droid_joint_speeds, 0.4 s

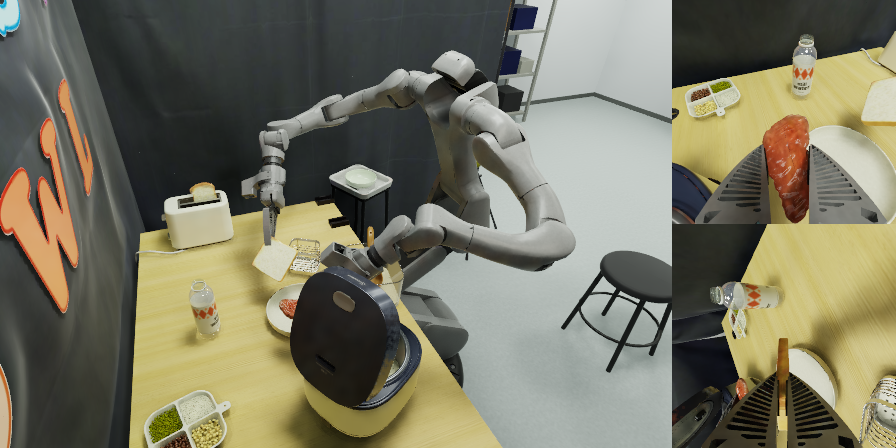R joints -22 -53 -56 -94 164 -31 -46, 568 -14 188, 25 70 -67, -37 -57 -73, 9. L joints 83 60 -10 -129 -77 57 18, 535 260 158, 68 -24 -69, -34 -94 0, 55. Camera 722 1017 953, -28 -78 -56, -94 34 0

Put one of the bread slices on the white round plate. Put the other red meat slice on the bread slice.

[-0.09, 0.21, -0.08, 0.28, 0.06, -0.09, 0.15, 0.93, 0.00, 0.00, 0.00, 0.00, 0.00, 0.00, 0.00, 0.86]
